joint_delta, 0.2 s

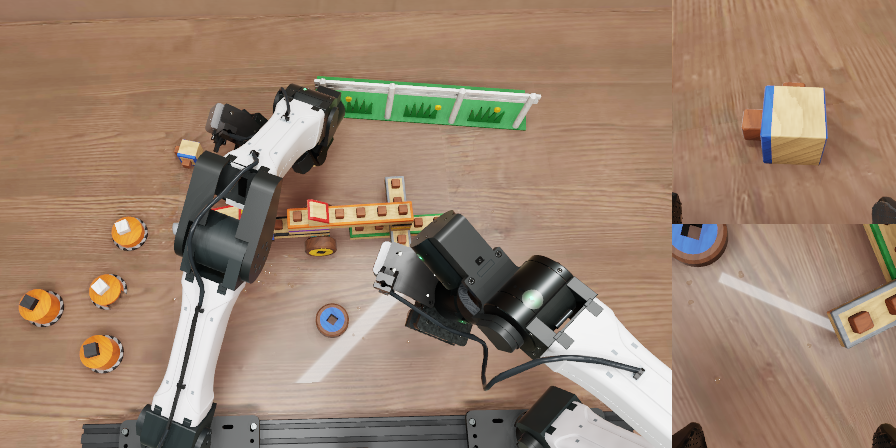R joints 42 65 56 -63 -4 -26, 180 -80 166, 25 26 -93, 91 -38 14, 58. L joints -24 144 110 -74 -60 -111, 447 219 51, 20 85 -49, 97 -23 1, 69. Camera 20 38 903, 33 -1 -94, -2 -100 0

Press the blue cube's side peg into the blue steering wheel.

R500500500500500500499 L530484447584494551501
